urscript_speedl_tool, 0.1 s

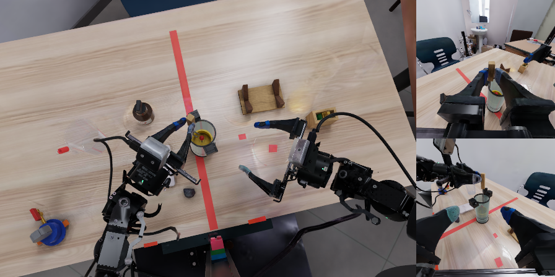R 85 610 117, -92 14 36, 36 -1 93, 83. L -36 593 158, 56 4 83, 83 -1 -56, 12. Camera 779, 1 98 21, 100 -1 0

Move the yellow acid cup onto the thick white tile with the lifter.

speedl(in_tool([0.000, 0.000, 0.000, 0.00, 0.00, 0.00]), a=5) # right
rq_move(27) # right
speedl(in_tool([-0.016, -0.003, 0.002, 0.00, 0.00, 0.00]), a=5) # left
rq_move(255) # left
